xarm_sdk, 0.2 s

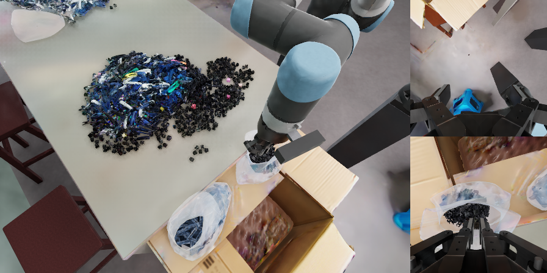R 676 13 34, -1 0 -100, 96 -27 0, 8. L 326 247 284, -2 0 -100, -68 -73 1, 85. Camera 938 85 552, -30 -34 -89, -75 66 0
right.set_servo_cartesian([676.3, 12.5, 33.9, -179.7, 0.2, 74.2])
right.set_gripper_position(81)
left.set_servo_cartesian([326.2, 247.0, 284.1, 179.4, 0.7, -43.0])
left.set_gripper_position(849)

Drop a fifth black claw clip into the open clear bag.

right.set_servo_cartesian([676.3, 12.5, 40.6, -179.8, 0.2, 74.2])
right.set_gripper_position(249)
left.set_servo_cartesian([326.2, 247.0, 284.0, 179.4, 0.7, -43.0])
